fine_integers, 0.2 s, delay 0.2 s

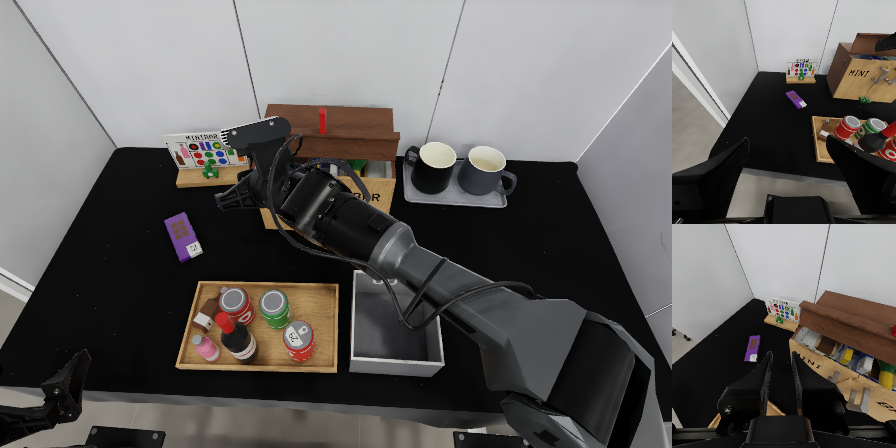R 380 84 246, 67 51 -54, 54 -83 -10, 23. L 109 319 198, 84 7 -53, 10 -99 2, 99. Camera 21 -49 638, 57 1 -82, 2 -100 0
38037,8378,24583,-23986,-6389,-12526,2320,10861,31865,19828,-27176,-1531,-15076,9860

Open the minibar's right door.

33985,10637,21897,-21638,-7724,-12239,2396,10869,31863,19835,-27176,-1536,-15081,9860
